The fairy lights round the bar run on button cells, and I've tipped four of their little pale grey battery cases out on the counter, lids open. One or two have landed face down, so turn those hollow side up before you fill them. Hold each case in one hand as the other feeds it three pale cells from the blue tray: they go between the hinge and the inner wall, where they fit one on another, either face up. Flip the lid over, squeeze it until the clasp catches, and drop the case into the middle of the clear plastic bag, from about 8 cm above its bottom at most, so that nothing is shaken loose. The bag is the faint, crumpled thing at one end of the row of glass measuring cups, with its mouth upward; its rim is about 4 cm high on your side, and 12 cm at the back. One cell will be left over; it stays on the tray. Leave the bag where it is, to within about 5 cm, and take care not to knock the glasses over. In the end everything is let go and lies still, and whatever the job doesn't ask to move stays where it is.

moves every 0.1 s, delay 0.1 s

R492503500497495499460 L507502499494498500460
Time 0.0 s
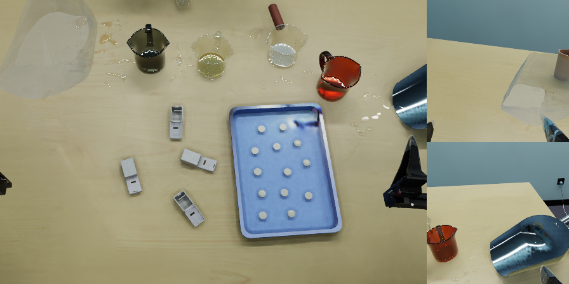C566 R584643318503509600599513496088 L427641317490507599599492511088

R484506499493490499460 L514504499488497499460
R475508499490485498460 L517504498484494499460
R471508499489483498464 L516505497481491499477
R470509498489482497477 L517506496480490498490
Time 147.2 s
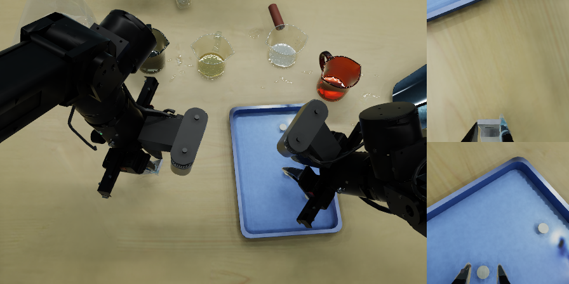C566 R539669318444573539556500583020 L492665317540591487475497403017

L516493507497484482490
L515493508498484482490
L516492508499484482490
L516492508500484481490
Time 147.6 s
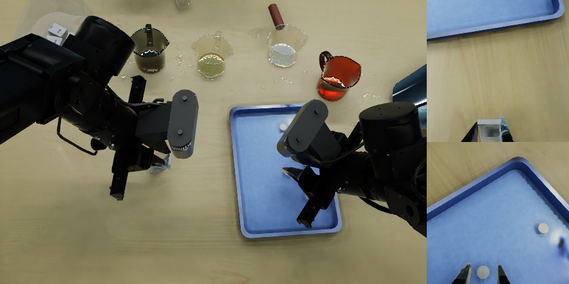C566 R539669318444573539556500583020 L496665319558581495494498400017

L516492509501484481490
L516491510502484481490
L516490511503484481490
L516489511504484481490
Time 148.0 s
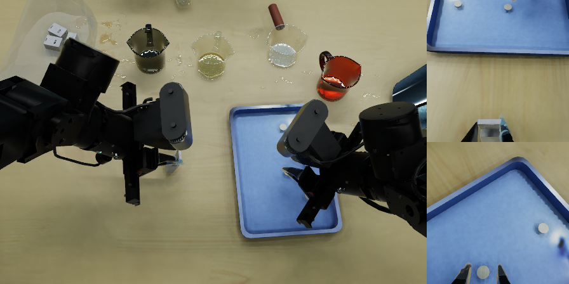C566 R539669318444573539556500583020 L499665321571570508512498401017

L516488511504485481490
L515488511506485482490
L514488512507484482490
L513488514508483483490
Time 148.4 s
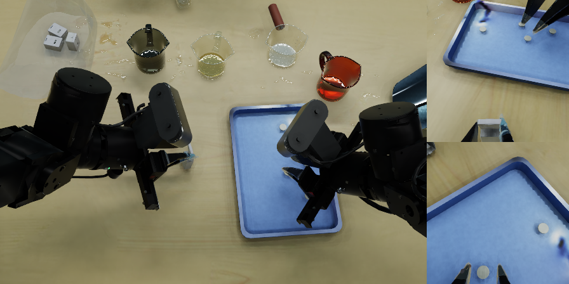C566 R539669318444573539556500583020 L503665323580553527533498406017

L513487514509483482490
L512488514509483483490
L511487513510483484490
L507486511508488488490
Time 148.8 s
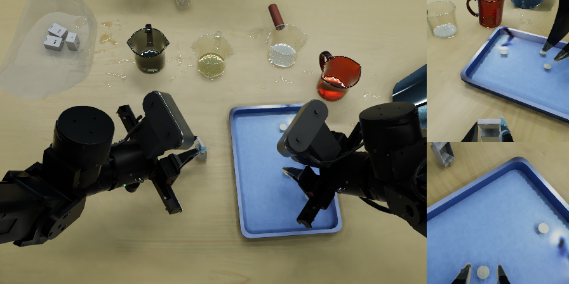C566 R539669318444573539556500583020 L507665326580537547551499414017

L505488509508489489490
L505491509509488488490
L505493507508489489490
L504490507509489488490
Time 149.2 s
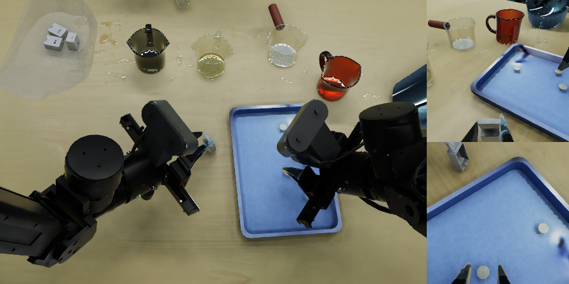C566 R539669318444573539556500583020 L509666327577525559561500421017

L504490507510488488490
L502491505508491491490
L500489504505495494490
L499490503503498496490
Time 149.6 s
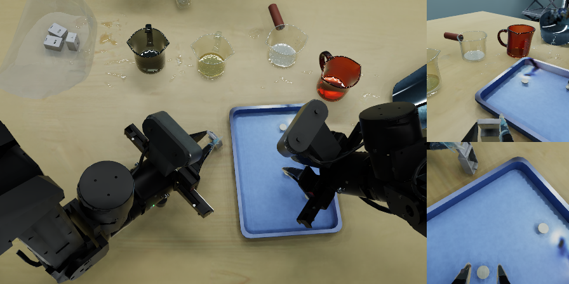C566 R539669318444573539556500583020 L510665329572515568569501427017

L500492502502499497490
L500493501
L500493501
L500495501
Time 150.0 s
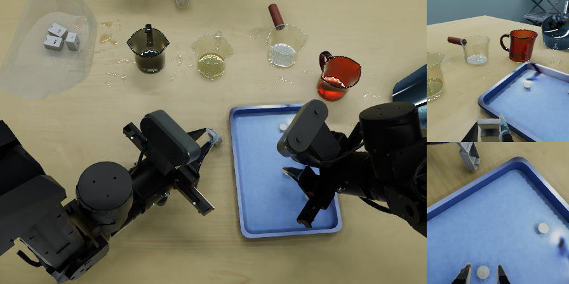C566 R539669318444573539556500583020 L510665329572513568569501428017

L500497501
hold
hold
hold
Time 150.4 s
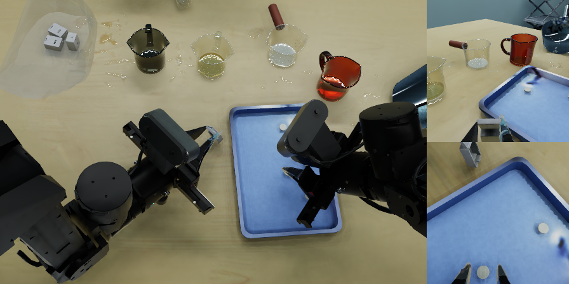C566 R539669318444573539556500583020 L510664329572512569569500428017

L497505497
L494510494
L490510491
L489505489500500500490
L482502483498500502490
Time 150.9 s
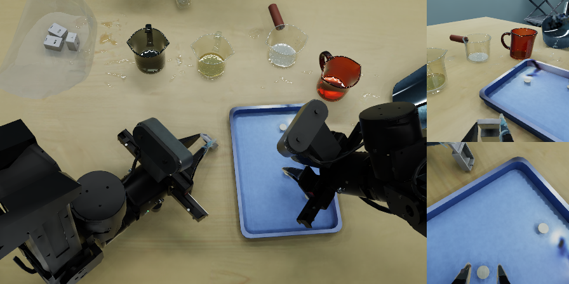C566 R539669318444573539556500583020 L507666326572511569569500428017

L475502477496500504490
L472500474496500504490
L472501474496500505490
L482502483497500503490
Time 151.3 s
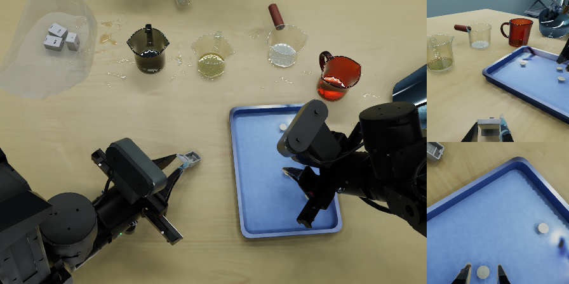C566 R539669318444573539556500583020 L497666317571518568569500428017

L487502488498500503490
L487503488498500503490
L491502491
L496503496
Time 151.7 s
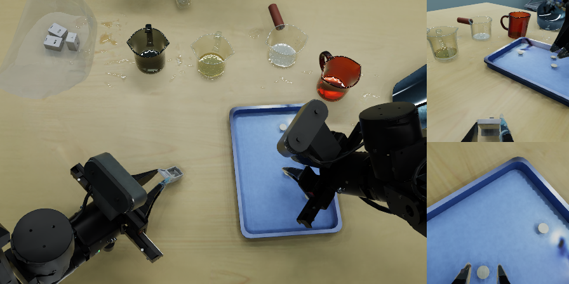C566 R539669318444573539556500583020 L493666312570520568570500428017

L499503499499500501516
L499503499499501501516
L500502499499501501512
L500503499
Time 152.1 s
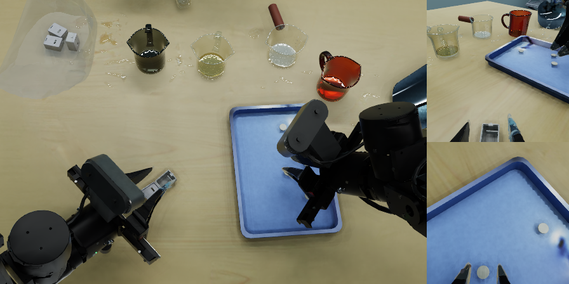C566 R539669318444573539556500583020 L493666313570521568570500428032

L500502498
hold
hold
L500494500495500505500
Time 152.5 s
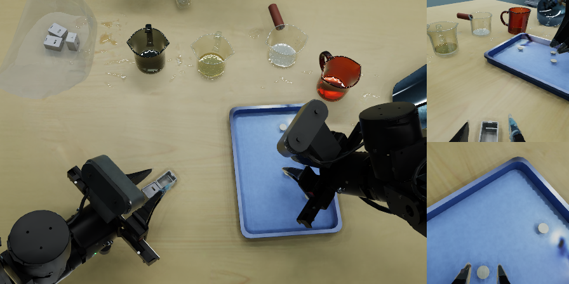C566 R539669318444573539556500583020 L493667312570522568569500428032

L500488500490500511500
L499494499485500517500
L497508497480500522500
L496512497480500522500
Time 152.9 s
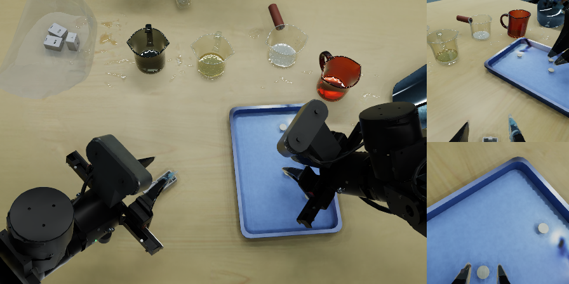C566 R539669318444573539556500583020 L494659313568534565569500428032

L497510497482500520500
L497509498483500519500
L498507499484500519500
L499506499484500519500
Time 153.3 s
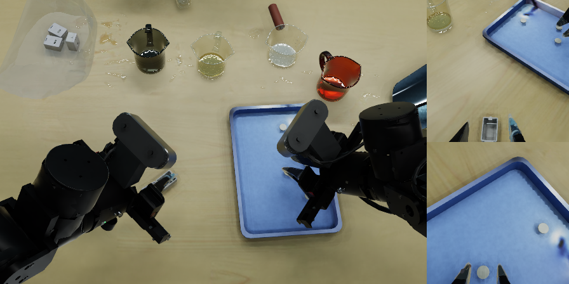C566 R539669318444573539556500583020 L494660313555565552569499428032

L499506499484500518500
L498505499484500518500
L498505499484500518500
L497505499484500518500
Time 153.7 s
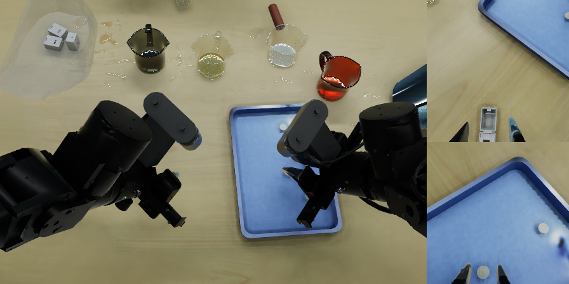C566 R539669318444573539556500583020 L495661314540584537569498428032

L497505499485500518500
L497504499485500518500
L497504499485500518500
L497504499484500518500
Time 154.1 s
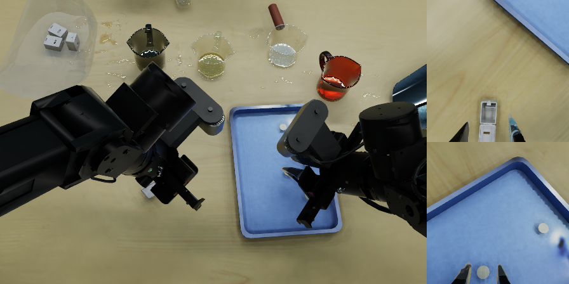C566 R539669318444573539556500583020 L496662315525595521569498428032

L497504498484500519500
L496504498484500519500
L495504497484500519500
L495503497484500519500
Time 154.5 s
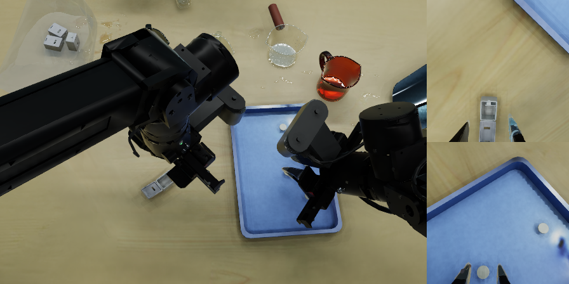C566 R539669318444573539556500583020 L498664317502600499570498429032

L495502497484500519500
L495501496486501517500
L494501495487501516500
L493498495491500511500
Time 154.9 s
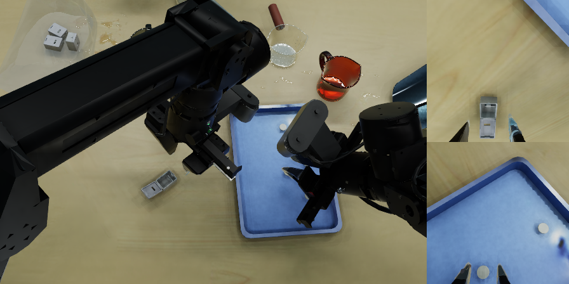C566 R539669318444573539556500583020 L499666318485597482570498429032

L492497495495500507500
L493496496498501503500
L495497497
L496497498
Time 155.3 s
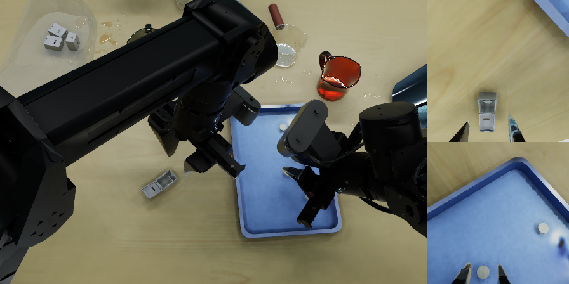C566 R539669318444573539556500583020 L498666317481596478570498429032

L496497498
L496497499
L497498499
L498498499
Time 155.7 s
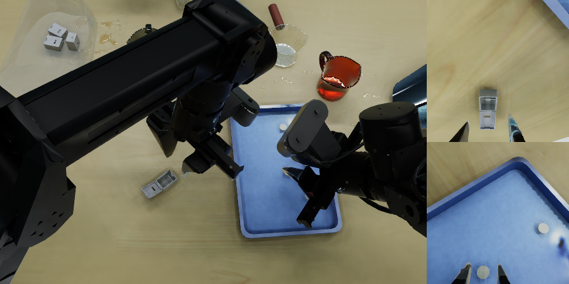C566 R539669318444573539556500583020 L498666317480595478570498428032

hold
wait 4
R501507499 L498509499498503503500
R502515498 L496519498496505506500
R502517498 L496523498495505506500
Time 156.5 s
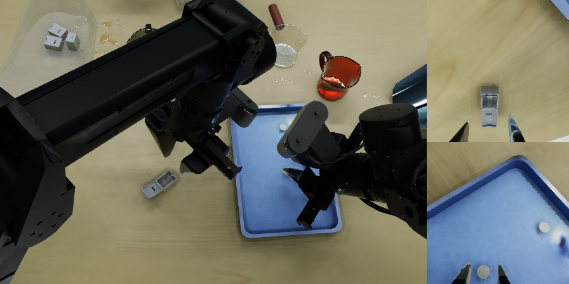C566 R539672318444573539557500582020 L496668316477594477568499427032

R500513500 L498521498495503505500
R499506502 L500518499496502504500
R500502502 L501518500497501504500
R501502501 L500511500498500503500
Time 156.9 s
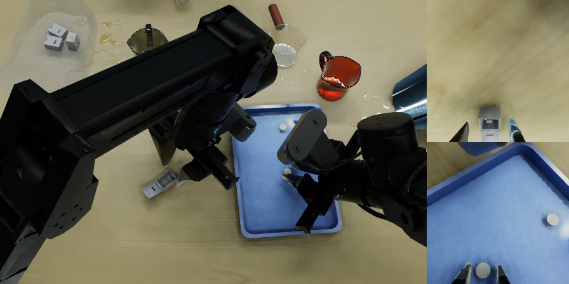C566 R540674318443572539557500582020 L496674316471592473566499425032

R501502500 L500505500
R501502500500501499488 L500502500500500501478
R501502500500501499488 L500502499499500501478
R501502499499500499493 L500502499499500501487
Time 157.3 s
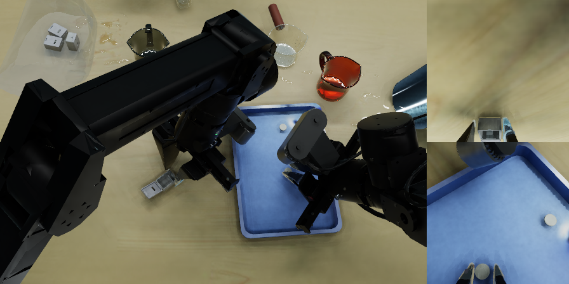C566 R540674318443572540557499582010 L496675316470591472566499425017

R501502499 L500502499499500500493
R501502499 L500502500500500500493
R501502499 L501502500500500500493
R501494499 L502499500502493498490
R501485499 L502495501504487496490
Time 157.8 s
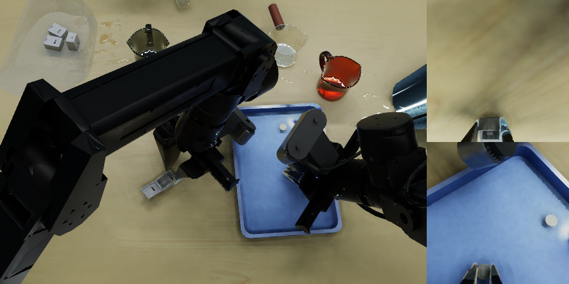C566 R540674318444573539557500582010 L496675316469591472567499425017

R501480499 L504492502506481494490
R499478501 L505488503507478492490
R498486501 L506486502508477492490
R498492502 L506485502508477493490
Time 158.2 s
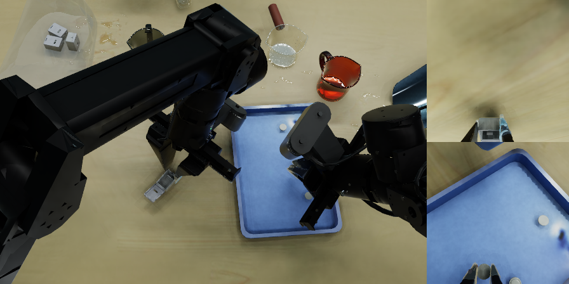C566 R540669318445574538557500582010 L496672316482595473582500443017

R498495502 L506486503509477494490
R498494502 L505486503509477495490
R498494503 L506488504509477495490
R498494503 L507489505509477496490
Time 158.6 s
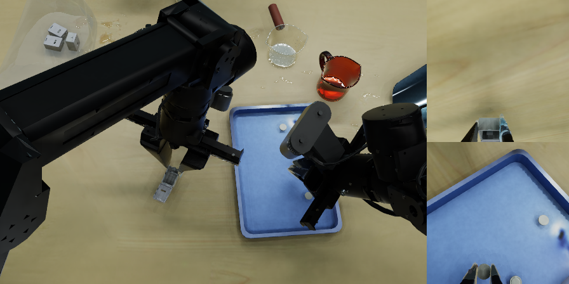C566 R540669317445574538557500582010 L497669316492598480595501467017

R498496502 L509492507510477496490
R499497501 L510493507510478497490
R499498501 L510495508510478498490
R499498501 L510496509509478499490
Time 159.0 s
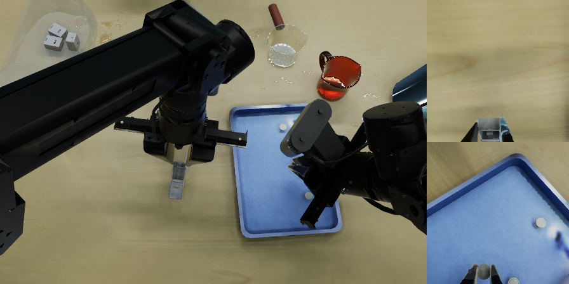C566 R540668318445574539557500582010 L500667317499599489600501494017

R499499500 L508497508503477499490
L506496506498477498490
L505497505494477498490
L504499502491477498490
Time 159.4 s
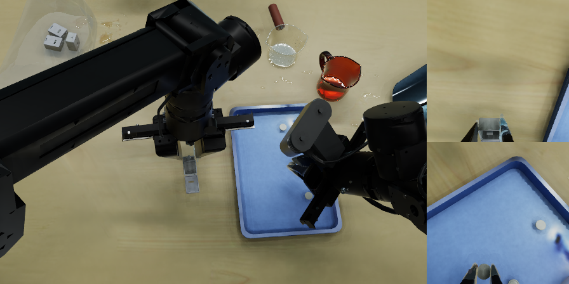C566 R540668318444573539557500582010 L502667319501600490599500517017

L505498501491477497490
L505498501491477496490
R502487498 L506497502492477495490
R505473496 L506498502492478495490
